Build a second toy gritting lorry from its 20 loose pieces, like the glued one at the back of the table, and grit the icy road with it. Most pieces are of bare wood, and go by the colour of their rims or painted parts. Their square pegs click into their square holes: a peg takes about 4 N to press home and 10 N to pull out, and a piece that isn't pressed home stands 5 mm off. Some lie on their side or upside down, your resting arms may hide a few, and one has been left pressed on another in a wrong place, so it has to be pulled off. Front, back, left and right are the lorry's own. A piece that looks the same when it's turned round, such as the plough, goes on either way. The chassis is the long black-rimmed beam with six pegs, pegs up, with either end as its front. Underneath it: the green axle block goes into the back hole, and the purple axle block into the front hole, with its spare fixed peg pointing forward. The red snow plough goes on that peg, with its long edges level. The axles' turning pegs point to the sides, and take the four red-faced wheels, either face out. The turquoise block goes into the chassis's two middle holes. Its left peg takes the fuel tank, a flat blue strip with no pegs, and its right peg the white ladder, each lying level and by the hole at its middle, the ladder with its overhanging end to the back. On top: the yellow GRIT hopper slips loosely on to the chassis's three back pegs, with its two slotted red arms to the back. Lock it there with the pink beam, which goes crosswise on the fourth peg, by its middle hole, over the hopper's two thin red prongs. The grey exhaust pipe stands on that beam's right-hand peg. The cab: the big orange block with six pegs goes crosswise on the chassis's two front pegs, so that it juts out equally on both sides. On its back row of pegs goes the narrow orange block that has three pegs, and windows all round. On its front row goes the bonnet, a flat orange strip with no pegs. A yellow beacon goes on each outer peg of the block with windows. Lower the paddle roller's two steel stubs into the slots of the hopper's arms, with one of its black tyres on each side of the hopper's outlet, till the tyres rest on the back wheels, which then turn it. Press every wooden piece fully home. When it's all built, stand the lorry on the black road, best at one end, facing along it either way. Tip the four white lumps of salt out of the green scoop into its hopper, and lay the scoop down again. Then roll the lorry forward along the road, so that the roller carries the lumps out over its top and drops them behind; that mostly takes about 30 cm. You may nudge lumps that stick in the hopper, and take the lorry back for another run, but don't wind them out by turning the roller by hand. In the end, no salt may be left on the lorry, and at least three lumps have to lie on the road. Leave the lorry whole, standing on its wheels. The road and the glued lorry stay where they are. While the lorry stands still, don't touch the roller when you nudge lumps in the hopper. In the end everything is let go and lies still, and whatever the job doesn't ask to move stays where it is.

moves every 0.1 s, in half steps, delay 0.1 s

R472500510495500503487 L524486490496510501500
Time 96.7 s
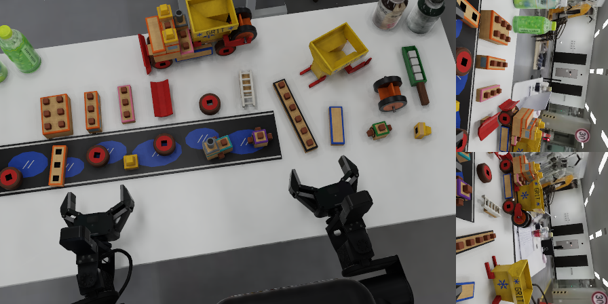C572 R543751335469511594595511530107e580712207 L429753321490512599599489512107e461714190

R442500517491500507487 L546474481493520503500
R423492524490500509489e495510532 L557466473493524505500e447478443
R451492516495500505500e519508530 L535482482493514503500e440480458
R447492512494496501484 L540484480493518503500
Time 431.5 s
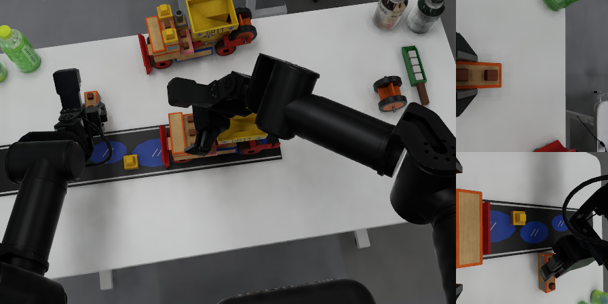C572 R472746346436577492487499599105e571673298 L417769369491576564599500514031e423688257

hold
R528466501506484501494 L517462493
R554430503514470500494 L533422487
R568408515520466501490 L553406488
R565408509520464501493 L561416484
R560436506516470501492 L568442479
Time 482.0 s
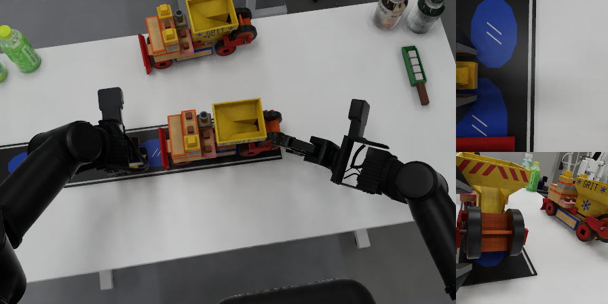C572 R525757343418542539549587508075e602707250 L442773337498598518599500515045e418671266

R517496493 L500508498
R519496493 L502506498
R515498496 L502504498
R509502497 L500504498500502500460
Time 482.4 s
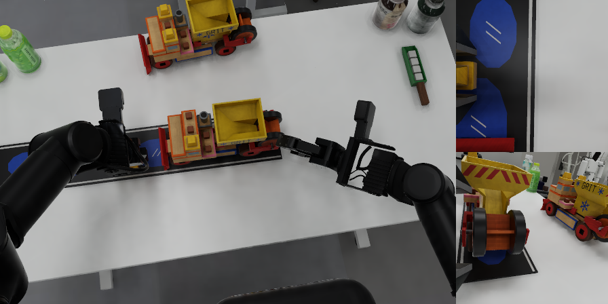C572 R528755342418542539549587508075e604707248 L442773337498598518599500515045e418671266

R504502499 L500502498500502500460
R504502499 L501502496500500500467
R504502499 L500502498500500500470
R504502499 L500502498500500500470
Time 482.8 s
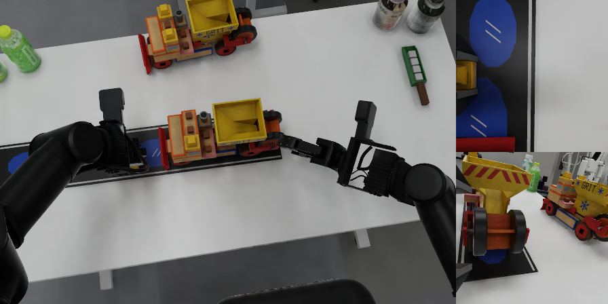C572 R528755342418542539549587508075e605707248 L442774337498598518599500515031e418671266

R504502499 L500502498500500500470
hold
hold
hold
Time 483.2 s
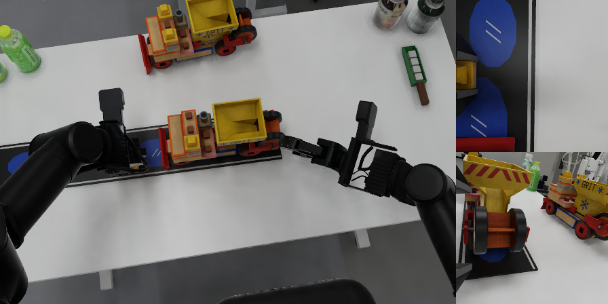C572 R529756342419543539549587508075e605706248 L442774337498598518599500515031e418671266

hold
R529502511504502490500 L504476501
R557502524509504481500 L508450501
R572500530512504478500 L508430511
R546500518506502487500 L506446515
R546502518506502487494 L506448513
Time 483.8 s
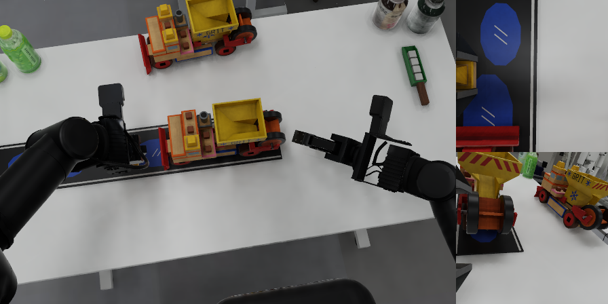C572 R540756346425550543560580511075e610704248 L443765337497598517599500515031e414667265

R559502524509504481494 L509440510
R572500530512506478495 L510428514
R545500520508504487500 L506448513
R546502518506502487495 L514452516
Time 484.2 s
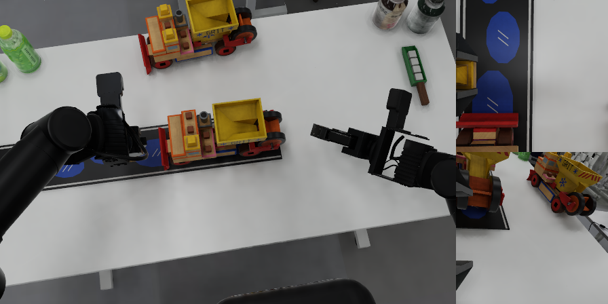C572 R551757350433556549569571514070e614701248 L445755338498598517599500515031e412664265

R557502522509502481500 L522446516
R570500530512504478500 L531436523
R545498520508504487500 L521454518e507496507
R546500518506504487500 L531464521e516502513
